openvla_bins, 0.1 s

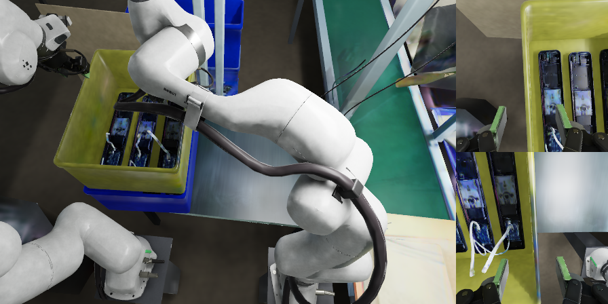R -148 -130 815, 1 49 87, 100 5 -4, 59. L -481 -248 884, 3 13 99, 100 5 -3, 61. Camera 1148, 2 -48 -88

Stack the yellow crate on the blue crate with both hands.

done
